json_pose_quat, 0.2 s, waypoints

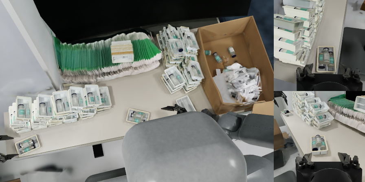R 372 -155 57, 45 74 -50, 85 -52 0, 74. L 380 459 66, 12 -59 -80, -98 -20 0, 74. Camera -18 38 1350, 38 -9 -92, -23 -97 0
{"right": {"position": [0.372, -0.155, 0.057], "rotation": [0.246, -0.756, -0.425, -0.434], "gripper": 0.074}, "left": {"position": [0.380, 0.459, 0.066], "rotation": [0.200, 0.735, -0.599, 0.247], "gripper": 0.074}}

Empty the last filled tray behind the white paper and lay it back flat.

{"right": {"position": [0.374, -0.141, 0.060], "rotation": [0.263, -0.738, -0.454, -0.424], "gripper": 0.075}, "left": {"gripper": 0.075}}
